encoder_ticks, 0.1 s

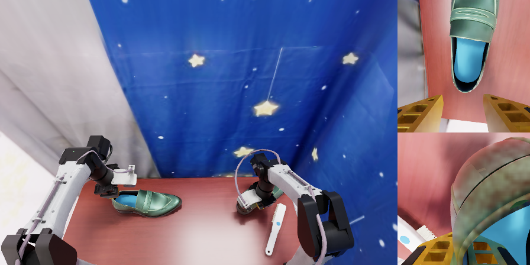R joints 10 101 66 -62 -2 -103, 272 -255 58, -13 3 -99, 91 40 -11, 5. L joints 0 91 85 -79 5 85, 297 296 189, 10 -9 -99, -99 -8 -9, 40. Camera -42 -27 900, 64 1 -77, -1 -100 -3
2161,3198,2799,1340,2021,871,5,2048,3081,3016,1150,2109,3020,40

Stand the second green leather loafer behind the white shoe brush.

2169,3170,2855,1256,2019,880,0,2048,3081,3016,1150,2109,3020,40
